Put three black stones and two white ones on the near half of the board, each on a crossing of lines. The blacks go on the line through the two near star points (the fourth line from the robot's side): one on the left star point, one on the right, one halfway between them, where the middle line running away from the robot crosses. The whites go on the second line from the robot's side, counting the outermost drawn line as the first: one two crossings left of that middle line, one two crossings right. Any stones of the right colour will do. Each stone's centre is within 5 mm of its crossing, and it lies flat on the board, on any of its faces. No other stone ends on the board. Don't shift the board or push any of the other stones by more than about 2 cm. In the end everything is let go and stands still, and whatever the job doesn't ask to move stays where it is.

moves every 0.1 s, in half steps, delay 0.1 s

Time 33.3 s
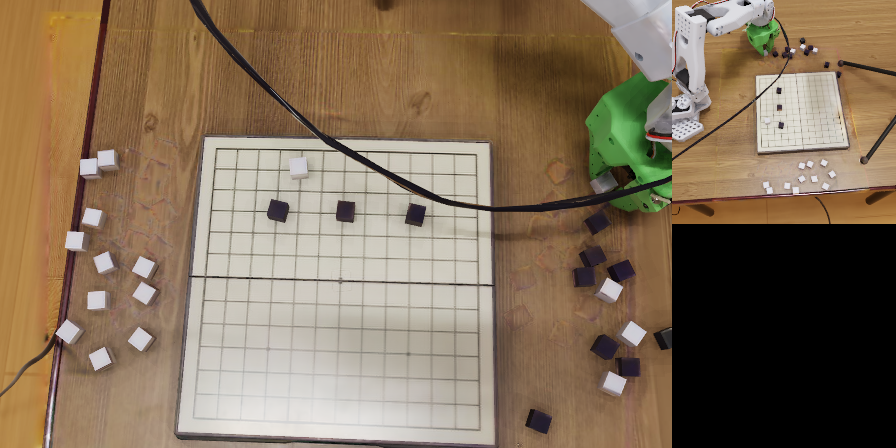C576 R541606280503600499450502587010

R496490504504500504491
R496476504
R486460501500510500491
R476446498498518498491
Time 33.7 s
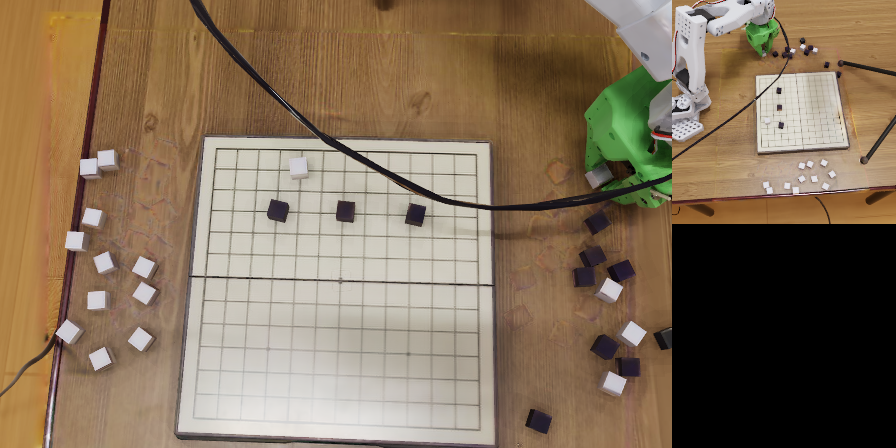C576 R540603282500600501450499587010

R456450498498522498491
R438466498500530500491
R458482500502520502491
R456494500502518502491
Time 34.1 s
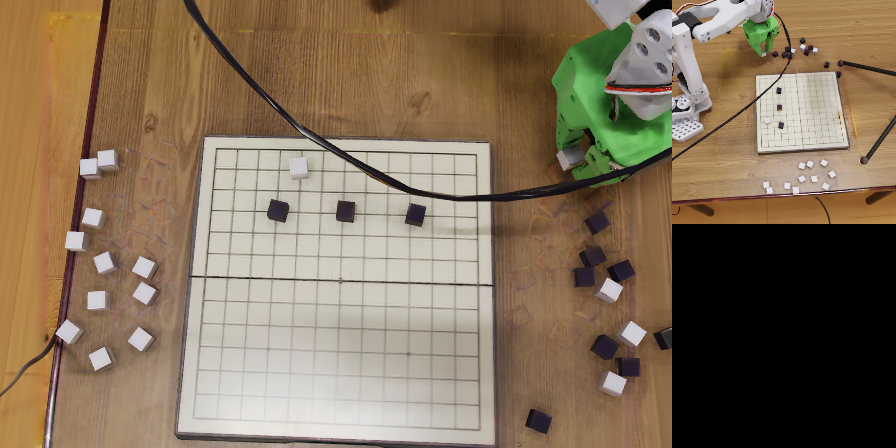C576 R531596281501600500462500592010

R438498500502524502491
R453496497500520500491
R455496496498518498491
R440498498498522500491
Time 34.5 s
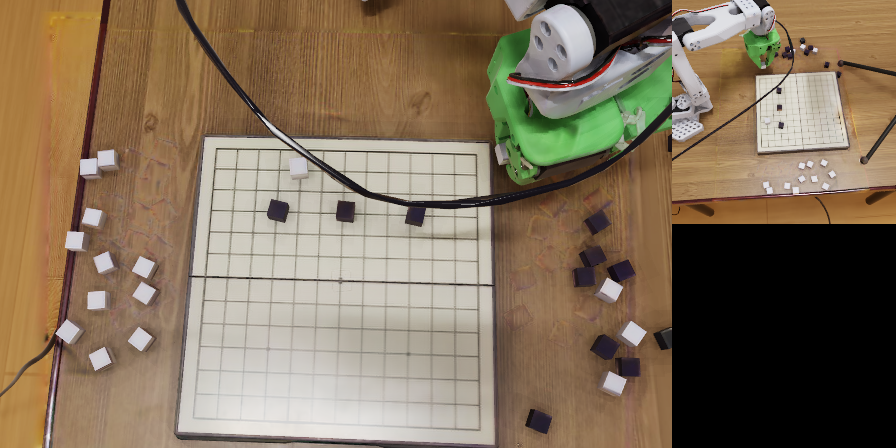C576 R521596282499600503476497597010

R455498496498518500491
R464504498498514498491
R460510498498514500491
R460510498498516500491
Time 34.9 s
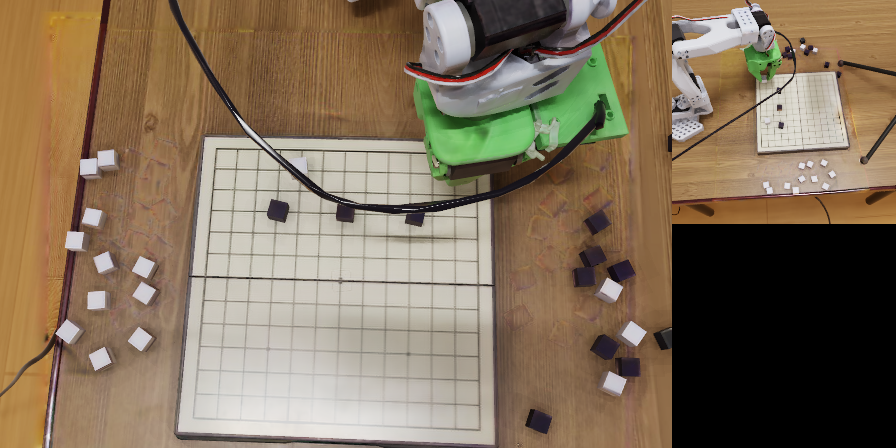C576 R511597282500600503487497599010

R472506499498512500491
R482508498498512500491
R486512499500514500491
R488512501500514500491
